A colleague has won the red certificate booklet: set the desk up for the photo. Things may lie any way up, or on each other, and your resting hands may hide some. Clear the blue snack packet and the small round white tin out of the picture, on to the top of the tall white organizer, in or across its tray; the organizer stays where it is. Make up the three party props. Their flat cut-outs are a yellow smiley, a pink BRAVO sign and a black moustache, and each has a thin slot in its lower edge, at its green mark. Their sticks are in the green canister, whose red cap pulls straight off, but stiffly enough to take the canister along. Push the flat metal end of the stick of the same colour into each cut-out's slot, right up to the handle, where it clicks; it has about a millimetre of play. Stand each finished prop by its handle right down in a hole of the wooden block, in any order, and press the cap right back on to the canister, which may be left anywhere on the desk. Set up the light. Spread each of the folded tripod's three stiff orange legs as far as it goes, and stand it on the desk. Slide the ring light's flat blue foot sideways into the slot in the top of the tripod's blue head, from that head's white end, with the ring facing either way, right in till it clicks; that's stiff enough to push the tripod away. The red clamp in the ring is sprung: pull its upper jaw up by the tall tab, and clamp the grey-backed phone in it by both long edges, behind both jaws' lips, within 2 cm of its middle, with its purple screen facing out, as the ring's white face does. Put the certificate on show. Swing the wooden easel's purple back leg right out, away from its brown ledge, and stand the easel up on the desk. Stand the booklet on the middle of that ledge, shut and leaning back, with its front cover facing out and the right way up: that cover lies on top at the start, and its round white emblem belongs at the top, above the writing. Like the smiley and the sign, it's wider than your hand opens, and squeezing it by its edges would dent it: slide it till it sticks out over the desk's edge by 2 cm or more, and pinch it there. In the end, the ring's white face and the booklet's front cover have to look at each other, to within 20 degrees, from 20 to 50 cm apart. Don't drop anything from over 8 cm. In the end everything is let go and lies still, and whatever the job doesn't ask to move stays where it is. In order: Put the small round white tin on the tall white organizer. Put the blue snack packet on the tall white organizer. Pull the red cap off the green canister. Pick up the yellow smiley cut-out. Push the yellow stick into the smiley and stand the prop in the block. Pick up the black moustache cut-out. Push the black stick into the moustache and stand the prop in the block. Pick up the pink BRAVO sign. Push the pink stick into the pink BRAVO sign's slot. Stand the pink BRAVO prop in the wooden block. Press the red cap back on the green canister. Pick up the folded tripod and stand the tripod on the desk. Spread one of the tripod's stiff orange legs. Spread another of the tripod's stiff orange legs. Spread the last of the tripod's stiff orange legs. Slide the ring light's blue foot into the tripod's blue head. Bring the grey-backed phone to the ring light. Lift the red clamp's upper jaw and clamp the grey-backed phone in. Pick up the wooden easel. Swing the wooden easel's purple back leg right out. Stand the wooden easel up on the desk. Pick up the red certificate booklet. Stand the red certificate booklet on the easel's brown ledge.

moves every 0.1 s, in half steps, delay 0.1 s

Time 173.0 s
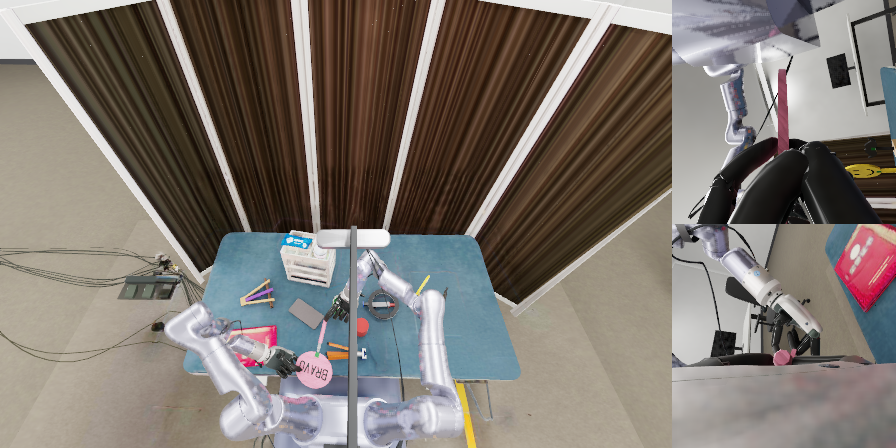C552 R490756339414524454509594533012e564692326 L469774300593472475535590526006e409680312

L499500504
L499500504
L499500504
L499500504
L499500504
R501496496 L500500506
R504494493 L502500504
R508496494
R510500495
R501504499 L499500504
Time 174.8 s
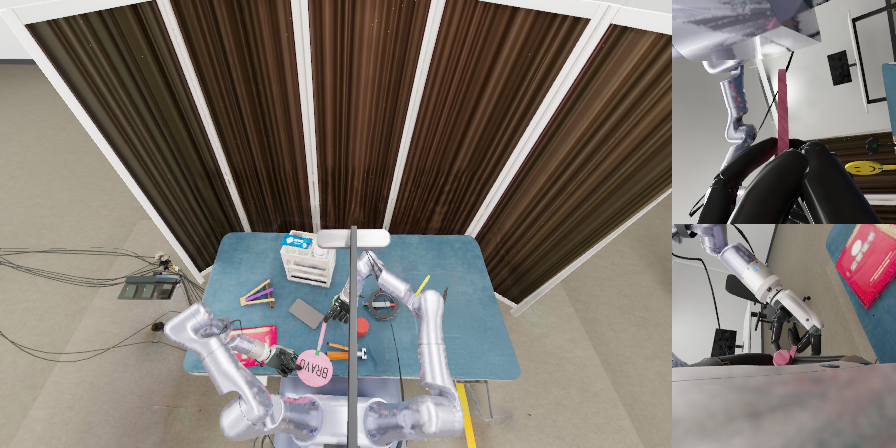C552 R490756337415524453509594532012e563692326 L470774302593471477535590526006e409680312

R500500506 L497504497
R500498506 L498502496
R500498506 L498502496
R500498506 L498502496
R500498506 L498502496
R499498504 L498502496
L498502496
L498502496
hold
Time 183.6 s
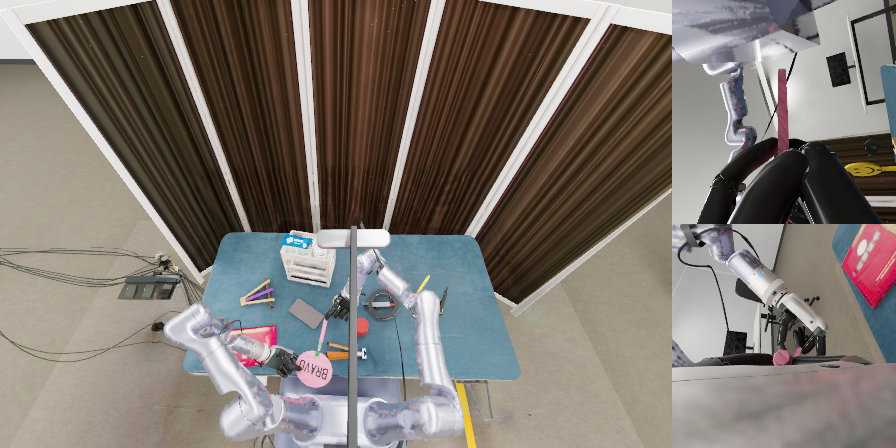C552 R490756339414519452507596527012e561694327 L469774301593472476534590526006e409680312

R500502500
R500504497
hold
R502502504
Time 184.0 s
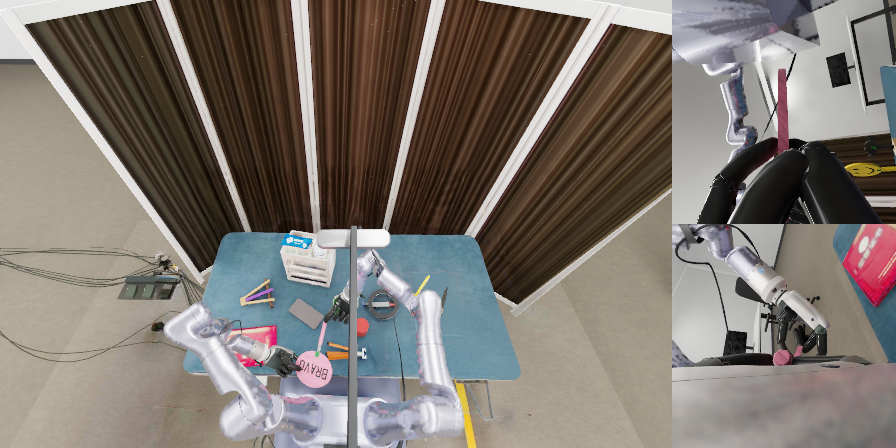C552 R490757337414519452507596527012e562694327 L469774301593472476534590526006e409680312

R502500507
R502500507
R502500507
R503500508
R503500508
R502500507
R502500507
R502500507
R502500507
R503502508
R502502507
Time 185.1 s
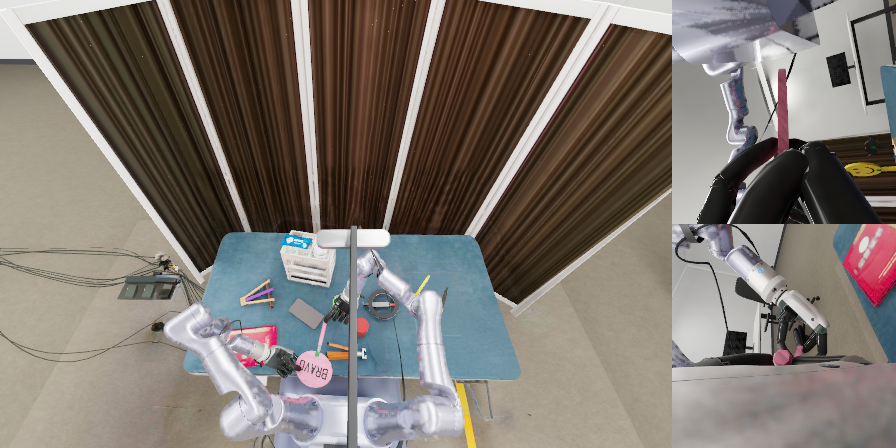C552 R490757337414519453507596527012e563694326 L469774301593472476534590526006e409680312

R500502506
R502502504
R502500504
R502502504
R502502504
R502502504
R502502504
R502502504
R502500504
R502500504
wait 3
R500504492
R496508483
R496508483
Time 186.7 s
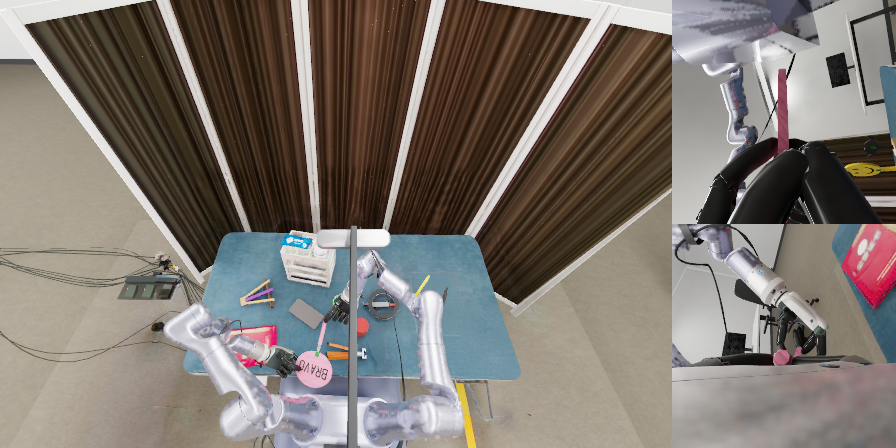C552 R489757337414519453507596527012e563694326 L469774301593472476534590526006e409680312

R499506486
R498506485 L503498503
R498506482 L504498504
R497506479 L504496504
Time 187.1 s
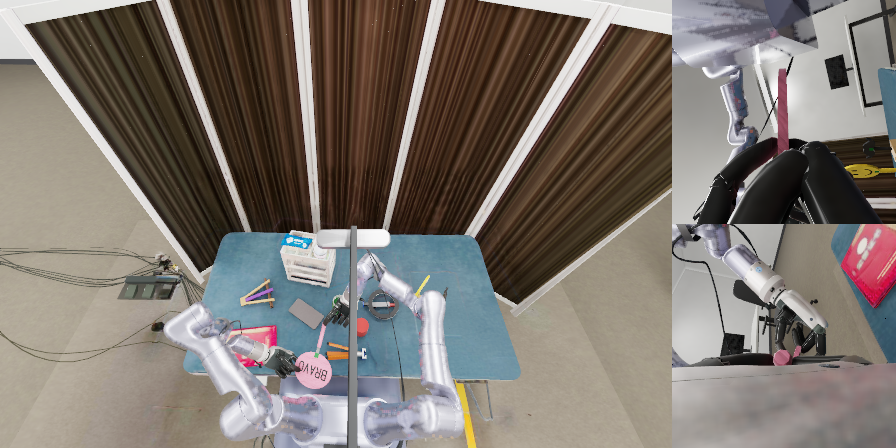C552 R489758335413520454507596528012e565695326 L469775300593473475534590526006e409680312

R494506476 L506496505
R496506478 L506494508
R496502480 L506494508
R496500483 L508492510
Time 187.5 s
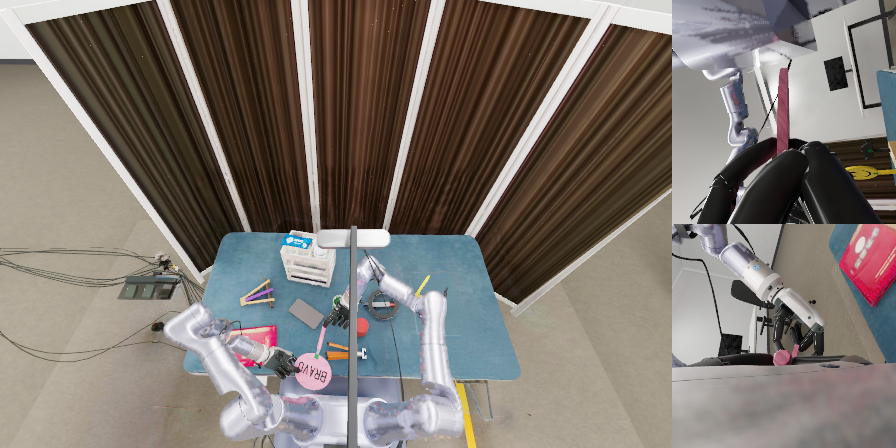C552 R489759334413520455507595529012e566695326 L468775300593473474533591526006e409680312

R495500485 L508494510
R495500485 L508494510
R496500483 L509494508
R498500485 L509494508
R496500486 L508494510
R496500486 L508494510
R496500486 L506494508
R496500486 L506494508
R496500486 L506494508
R496500486 L506494508
R496500486 L506496508
R496500486 L506496508
R496500486 L506496508
R496500486 L505496507
R496500486 L505496507
R496500486 L505496507
R496500486 L505496507
R496500486 L505496507
R496500486 L505496507
R496500486 L505496507
R496500486 L505496507
R495500485 L503498505
R495500485 L503498505
R496500486 L504496504
R496500486 L504498504
R496500486 L503498505
R496500486 L503498505
R496500486 L503498503
R496500486 L503498503
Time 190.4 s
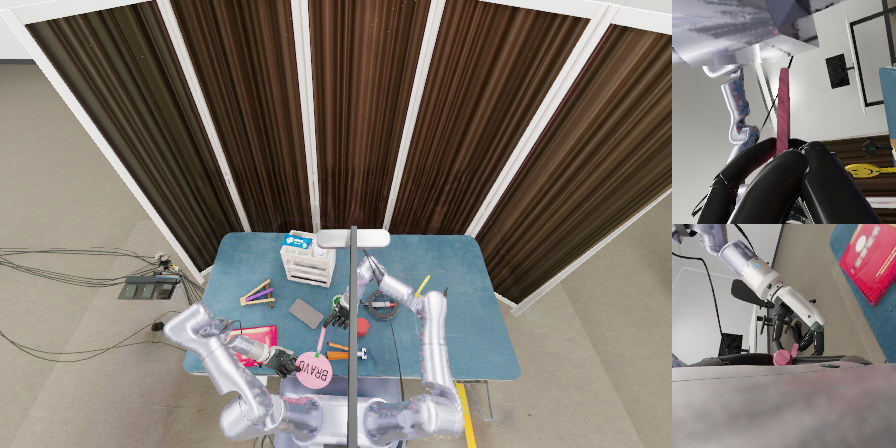C552 R489759334413520455507596529012e566695326 L469774301593472475534590526006e409680312

R496500486 L503498503
R496500486 L503498503
R495500488 L502498504
R495500488 L502498504
R495500488 L502498504
R495500488
R495500488
R495500488
R495502482
R494504476
R494502476
R493502478
R493502475
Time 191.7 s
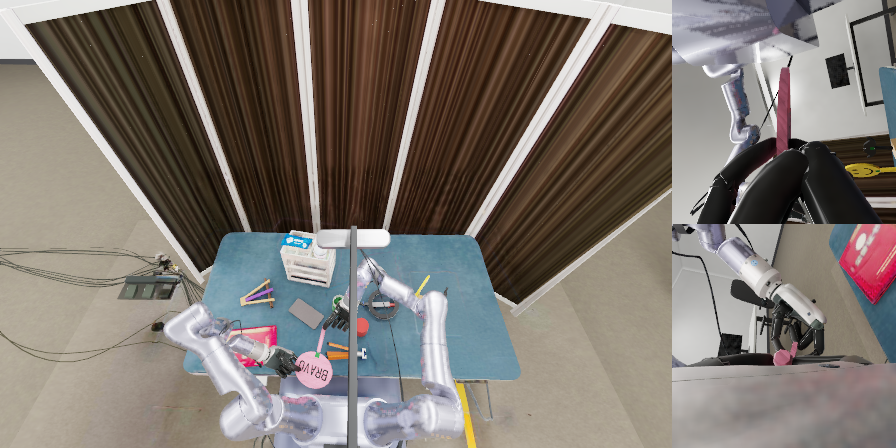C552 R489760332413521455508595529012e567695326 L469774301593472475534590526006e409680312

R493502478
R495500482496496502493 L503498503
R495500482496496502493 L503498503
R495500482496496502493 L503498503
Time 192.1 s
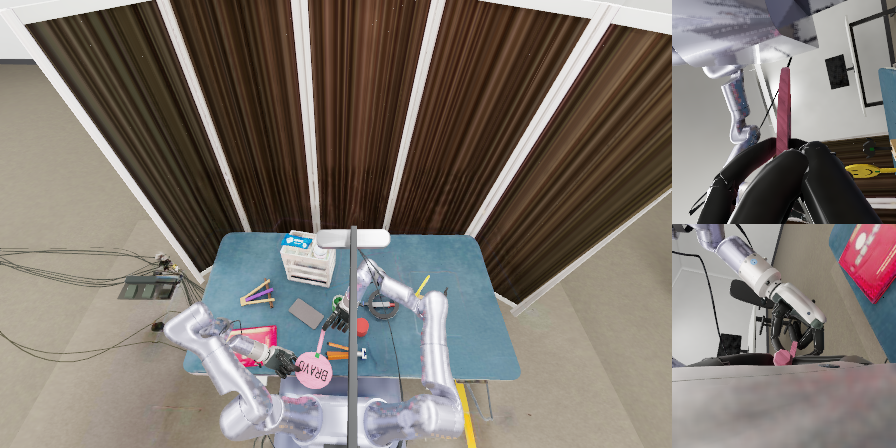C552 R488760332413521455508595529012e567695326 L469775301593472475534590526006e409680312

R495500482496496502493 L503498503
R495500482496496502493 L503498503
R495500482496496502493 L503498503
R495500482 L503498503
R495500482 L503498503
R495500482 L503498503
R495500482 L503498503
R495500482 L503498503
R495500482 L503498503
R495500482496496502528 L503498503
R495500482496496502528 L503498503
R495500482494498500516 L503498503
R498498493497500500505 L492508490
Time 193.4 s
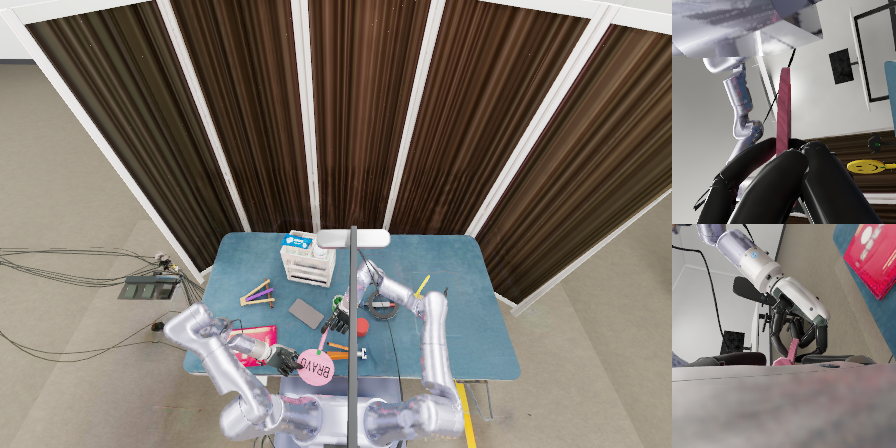C552 R488760330414519453507596528029e567696326 L470773302593470477535590527006e409680312

R500498494 L494508492
R500498494 L494506492
R498498496 L493506493
R511496502 L493506493
R523494507 L494506492
R525492511 L493508493
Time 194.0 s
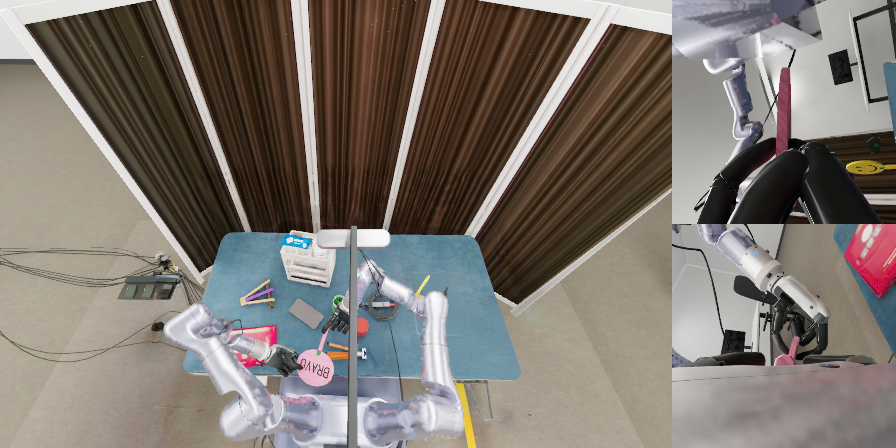C552 R489760330414519453506596527030e567696326 L470773302593470477535590527006e409680312

R514494505 L493508493
R510494504 L493506493
R511494502 L494506492
R512494505 L494506492
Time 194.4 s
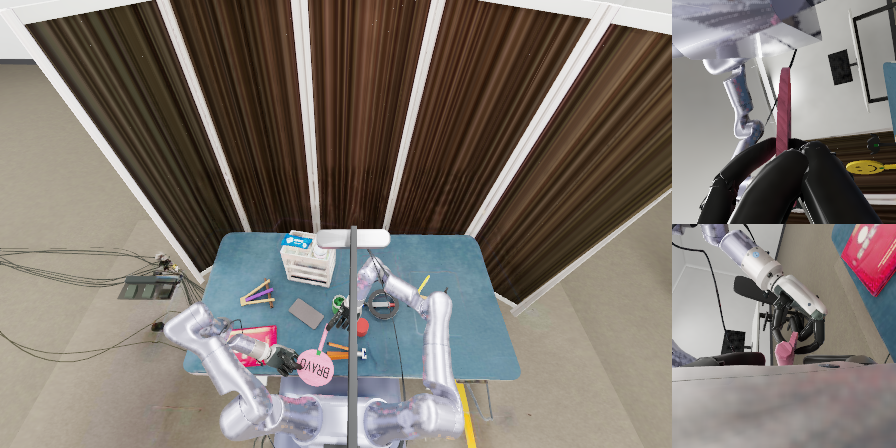C552 R493759332414519453507596527030e570695326 L470773302593471477535590527006e409680312

R513496504 L493506493
R511496502 L493506493
R510494504 L494506495
R506494503 L494506495
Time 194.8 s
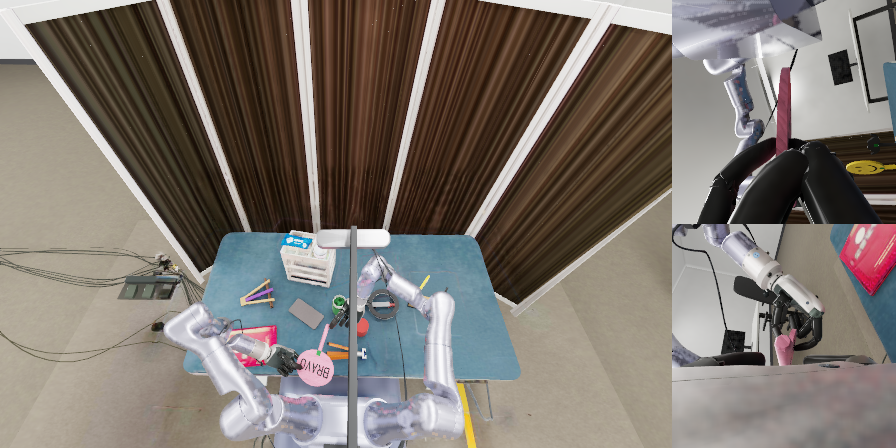C552 R496759334414519453507596527030e571695326 L470773302593471477535590527006e409680312

R503496500 L494508492
R500498497 L494508492
R498498496 L493506493
R498498496 L493506493
R498498496 L494506492
R498498496 L494506495
R498498496 L494508495
R498498496 L494506492
R500498497 L493506493
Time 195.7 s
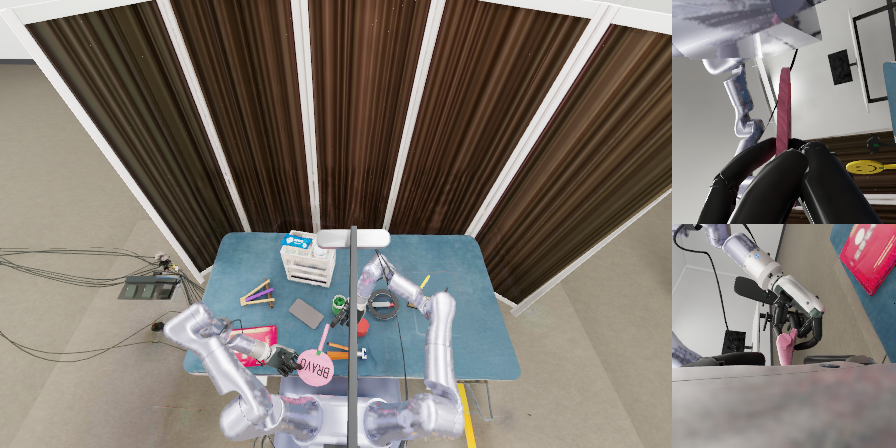C552 R496758334414519453507596527030e572695326 L470773302593471477535590527006e409680312

L493506493
L495506493
L494508495
L493508493
L495506493
L495506493
L495506493
R519494509506510500500 L512502516501494499498
R539490519508522500500 L529498540505488497498
R545492525510524501500 L533496544507486495498
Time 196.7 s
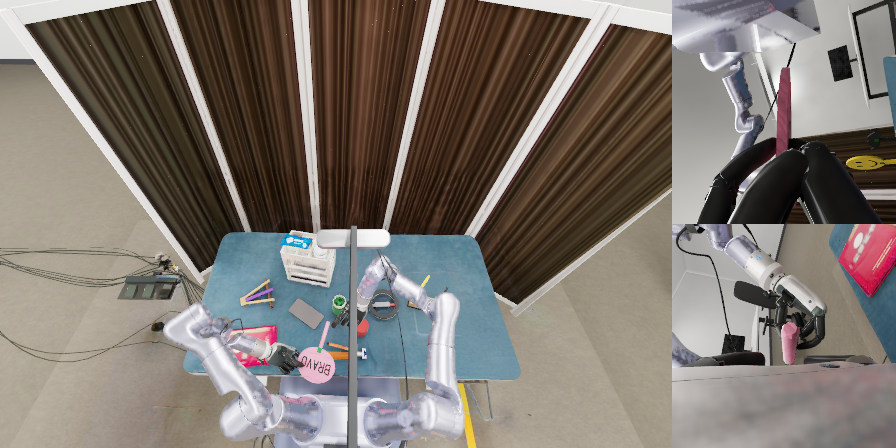C552 R499757335411520458508596528030e576694324 L472773305593470479535589529006e408680312

R544492523510524501500 L535496542505486494498
R545488522511526499500 L536498546503484494498
R544490523511524499500 L535498542503484494498
R544490523510522501500 L533496541503484494498
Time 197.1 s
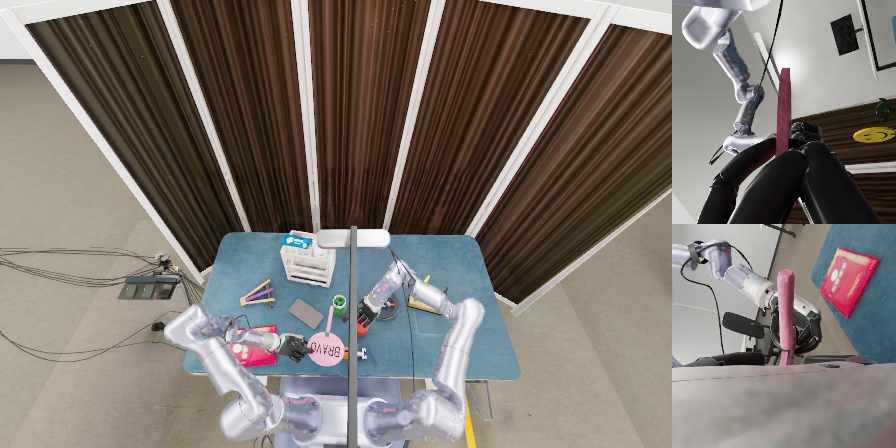C552 R508755339405522477514593533030e589690319 L480770316593466489536586537006e408682311

R545488525510524501500 L535496545500482494498
R542490522510524501500 L532496542500482494498
R544490523510524501500 L532494542498482493498
R547488526513526501500 L534490546495480493498
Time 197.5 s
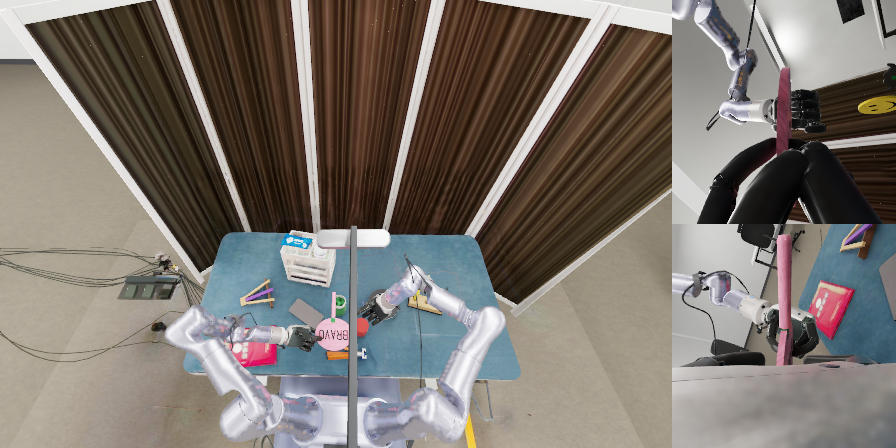C552 R517753343403523495519591536030e598687313 L488768327592460502535583543006e407684311

R541490523511524499500 L530492541495482493498
R542490522510522501505 L529492537495484493498
R542488522510522501505e531496466 L525492536493484493498
R539490519508520500500 L523492531494486495498
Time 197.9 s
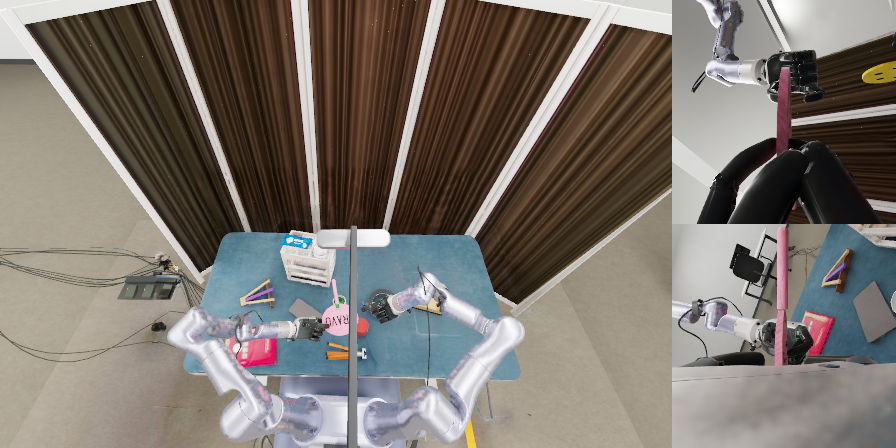C552 R526751348403522514526589538031e605684306 L494764337588455516534582545006e406687311

R525494511506512500500 L515500516497490497498
R510498507503506500500 L512500511496492496498
L511500512493492496498
L509500511494494497498
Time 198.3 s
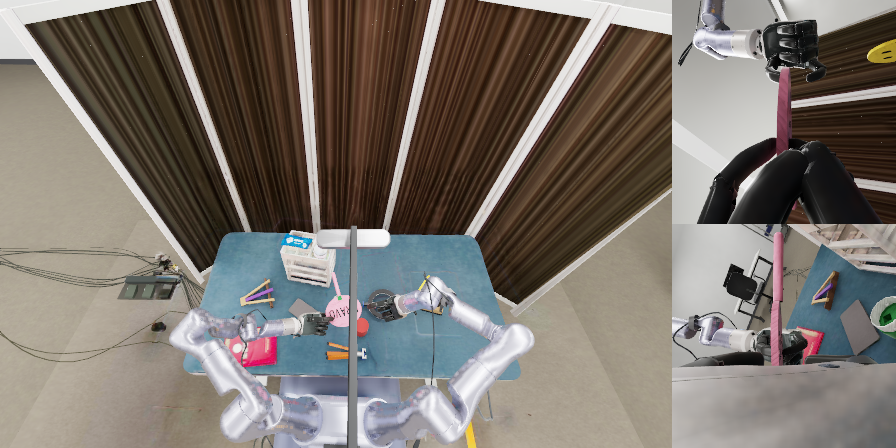C552 R530750349405522522529587539032e608683302 L498762343584451524534582546006e405689311

L507502507496496499498
L507504504497496500498
L507504504497496500498
L506504503496496499498
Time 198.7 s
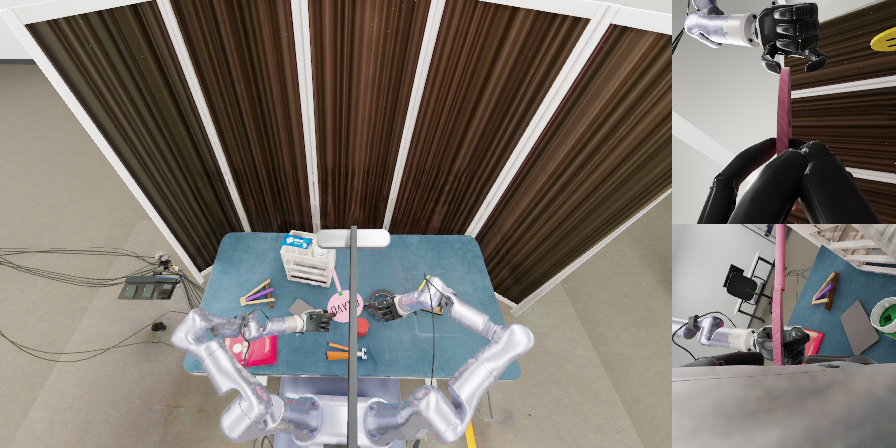C552 R530750350405522522529587539032e608683302 L500760346582450529534582546006e405690311

L506504503496496499498
L504504501
L503506497
L500508494
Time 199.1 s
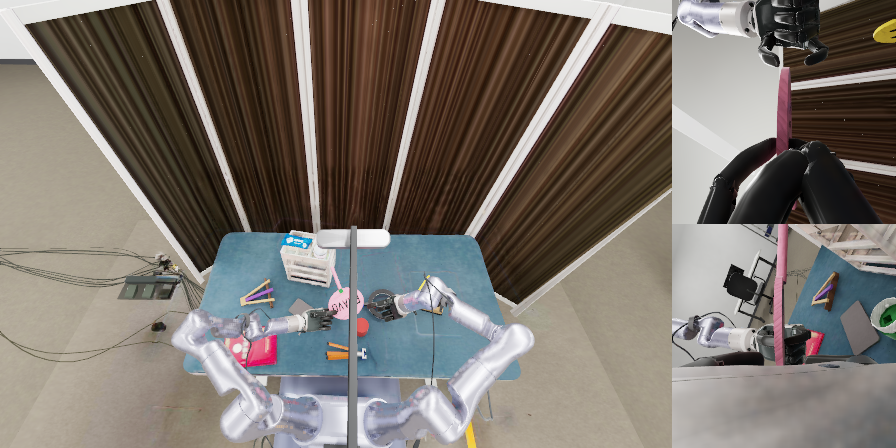C552 R530750350405522522529587539032e608683302 L501759348580449533534583545006e405691311

L500508494
L500508494
L501508493
L498510493
L498510493
L500508492
L498510493
L498510493
L498508493
L498510493
L498510493
L498510493
L498510493
L498510493
L498506496
L500504497
hold
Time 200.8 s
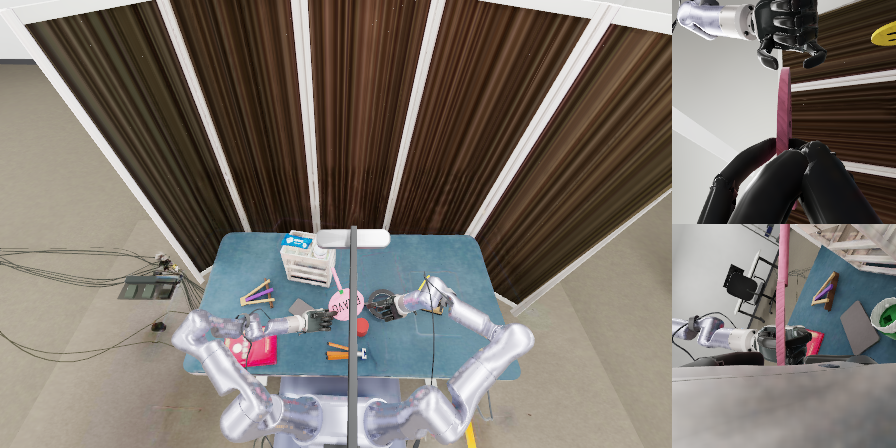C552 R530750350405522522529587539032e608683302 L501760347580450532534583545006e405691311

hold
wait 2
R483502504
R469502507
R468502506499498499500
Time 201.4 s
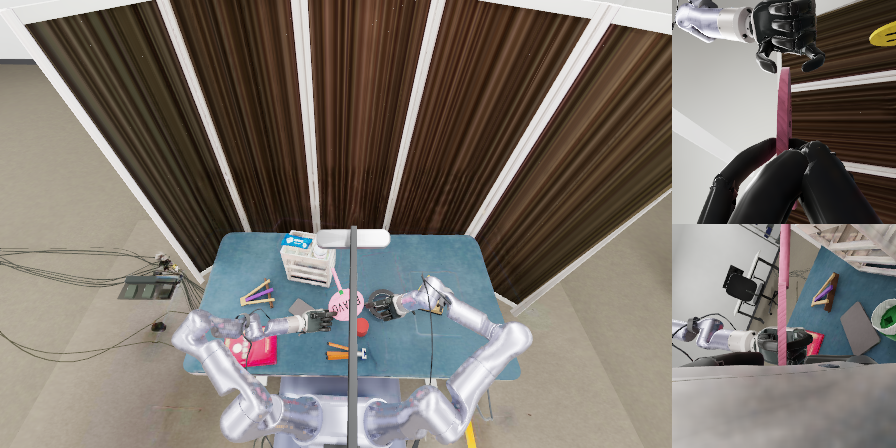C552 R528750350405522523529587539032e607683303 L501761347581450532533583545006e405692311

R475504504
R480504504
R485502502
R486502504
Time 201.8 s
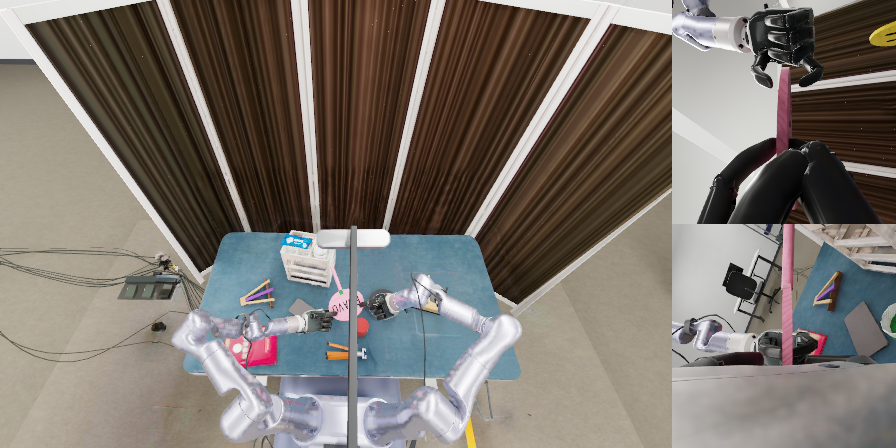C552 R523750351405522522529587539032e603684308 L501761347581450532533583545006e405692311

R486504504
R489504503
R489504503
R493504502500500497465
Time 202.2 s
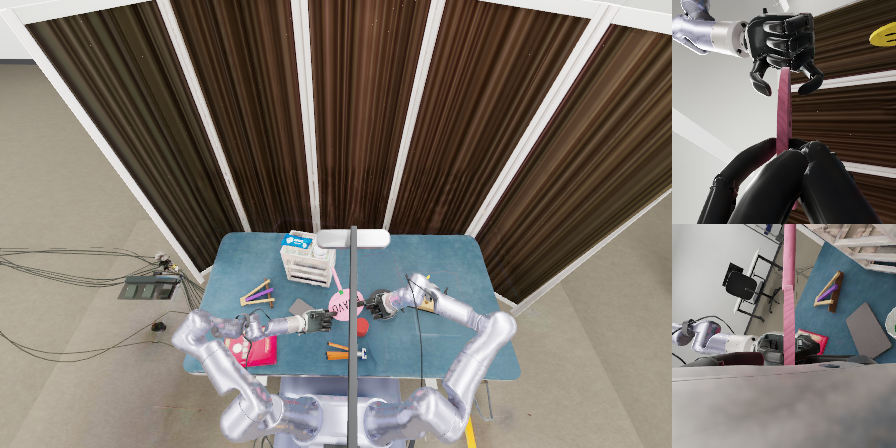C552 R520751352405522522529587539032e601684310 L501761347581450532533583545006e405692311

R497502500499500499465
R500500500500500500493
hold
hold
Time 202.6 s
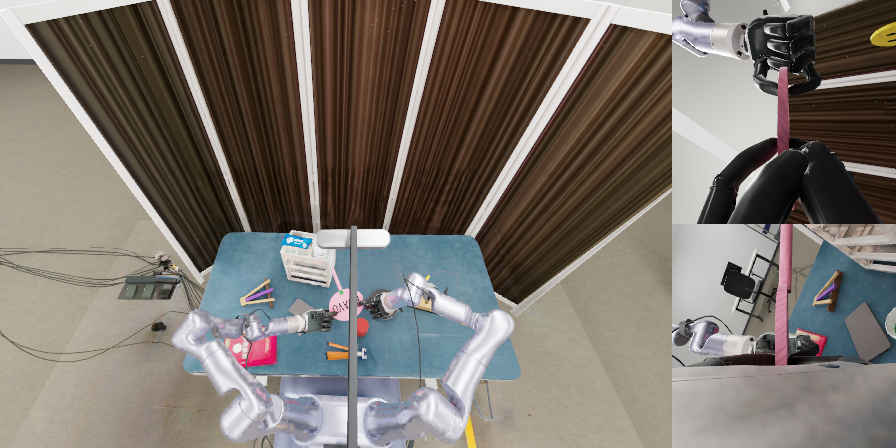C552 R519751352405523522530587539006e600684311 L501760347580450532534583545006e405692311

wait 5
L499500501500500500536
L499500501500500500536
L500500500500500500520
L500498500500500500505
hold
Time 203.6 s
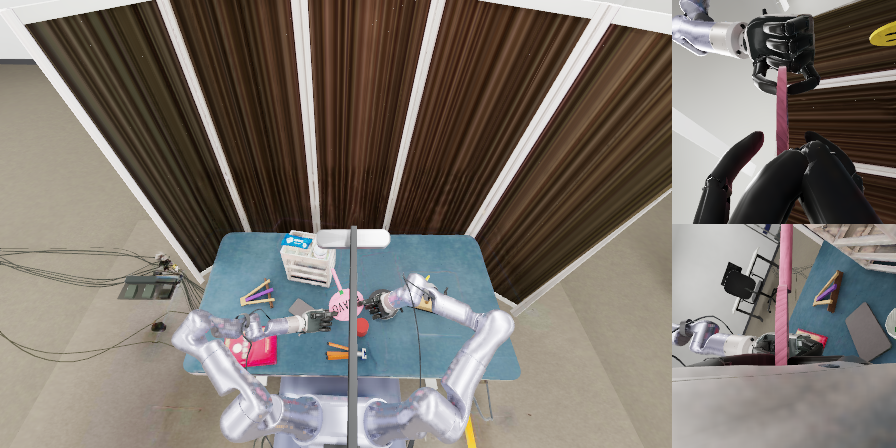C552 R519751352405523522530587539006e600684311 L501761347580450533533583544032e405692311

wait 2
L477514490
L452530481
L460528488
L469532504
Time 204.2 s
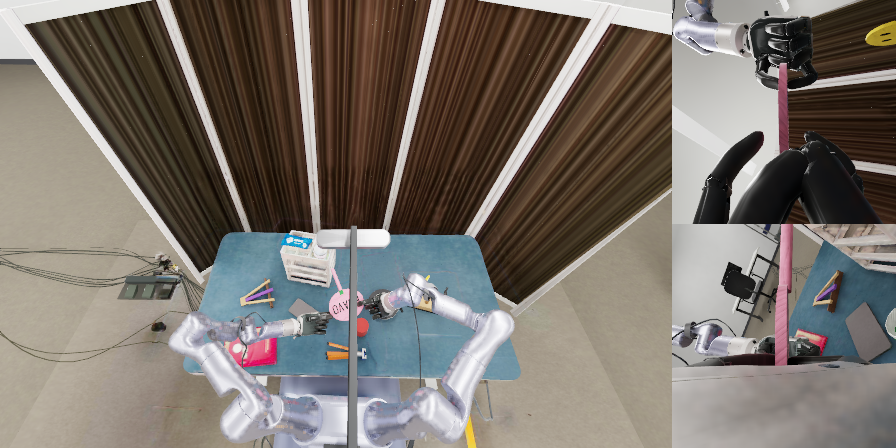C552 R519751352405523522530587539006e600684311 L495764345581451533533583544032e404693310

L465542515
L468544512
R518486500496508507498 L475540513
R534472501494514513498 L468548520
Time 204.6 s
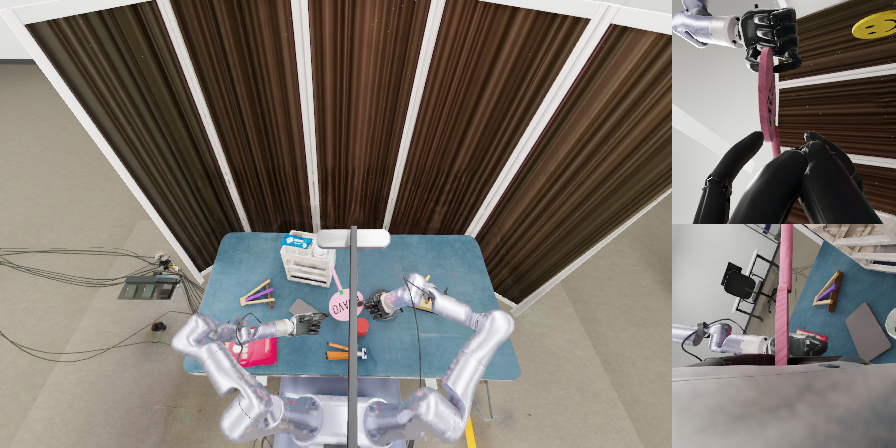C552 R520751352405522522529588538006e601684310 L488771347580450533533583544032e405697311

R543468503494518516498 L463558523
R524480500495512512498 L481534510
R533476500495514514498 L499512499
R545462500491520522498 L503502497
